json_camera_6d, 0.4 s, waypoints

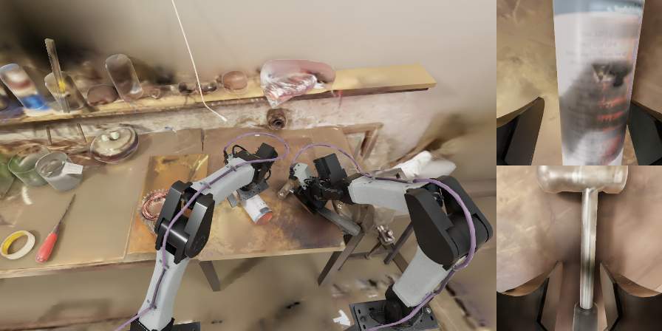R 204 127 904, -40 20 89, 61 -67 42, 42. L -15 107 912, -26 25 93, 84 -42 35, 87. Camera 807, -3 -63 -78
{"right": {"position": [0.204, 0.127, 0.904], "rotation": [-0.689, -0.710, -0.146, 0.606, -0.674, 0.422], "gripper": 0.042}, "left": {"position": [-0.015, 0.107, 0.912], "rotation": [-0.476, -0.874, 0.097, 0.839, -0.418, 0.348], "gripper": 0.087}}

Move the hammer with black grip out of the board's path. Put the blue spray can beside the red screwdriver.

{"right": {"position": [0.207, 0.127, 0.907], "rotation": [-0.683, -0.715, -0.147, 0.613, -0.671, 0.417], "gripper": 0.026}, "left": {"position": [-0.012, 0.104, 0.916], "rotation": [-0.468, -0.879, 0.091, 0.849, -0.418, 0.323], "gripper": 0.083}}
